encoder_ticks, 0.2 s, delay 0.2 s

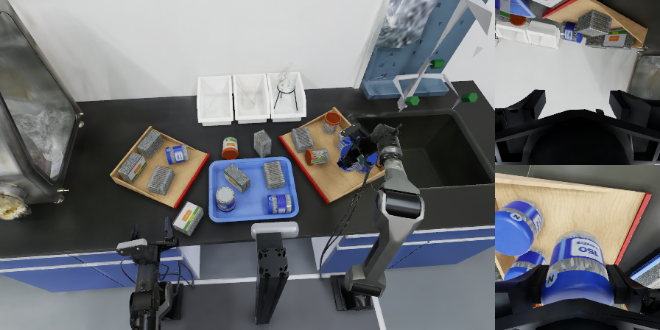R joints -15 108 -88 15 61 -51, 425 -355 143, 31 15 -94, -52 86 -3, 69. L joints 4 0 1 0 10 -11, 183 310 186, 99 7 -10, -9 98 -18, 85. Camera -174 33 1032, 55 -2 -83, -5 -100 -1
1883,3280,1051,2220,2736,1462,69,2091,2051,2062,2050,2165,1920,85

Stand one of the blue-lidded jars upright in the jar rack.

1919,3274,1035,2126,2704,1752,54,2091,2051,2062,2050,2165,1920,85
